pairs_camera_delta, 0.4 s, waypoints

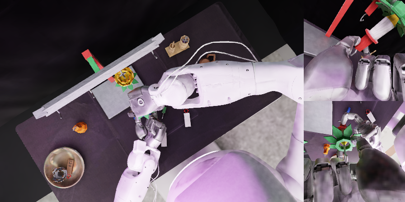R -30 24 774, -5 4 100, 100 -4 5, 35, tips -53 -72 197, -51 -120 198, -27 -77 97, -7 -80 91, 11 -88 81. L -37 27 862, -43 -89 -18, 89 -45 7, 14, tips -45 83 190, -45 107 191, -27 77 97, -6 80 92, 12 87 83. Camera 1045, 0 -8 -100

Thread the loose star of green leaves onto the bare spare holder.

R: position x=-1 y=+0 z=+7 rotation rx=+0.1 ry=+0.0 rz=-0.1 grip=-18 thumb thumb_x=+0 thumb_y=+0 thumb_z=+0 middle middle_x=+0 middle_y=+0 middle_z=+0 | L: position x=+0 y=+0 z=+0 rotation rx=+0.1 ry=+0.0 rz=+0.0 grip=-14 thumb thumb_x=+0 thumb_y=+0 thumb_z=+0
